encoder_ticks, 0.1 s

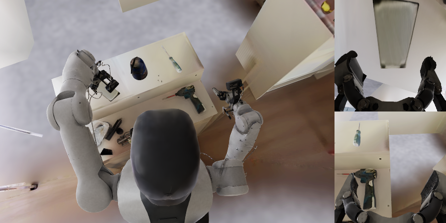R joints -87 -76 121 -128 -48 -25 61, 454 -344 270, 93 25 -27, 26 -97 -2, 120. L joints 140 80 -90 -61 69 -33 54, 533 313 209, 0 -6 -100, -74 67 -4, 105. Camera 43 -19 1200, 29 -2 -96, -8 -100 -1
1062,1183,3429,591,1499,1761,2744,120,3636,2955,1020,1358,2836,1674,2664,105

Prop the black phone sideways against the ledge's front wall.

1062,1183,3429,591,1499,1761,2744,120,3646,2964,1024,1366,2846,1677,2660,105
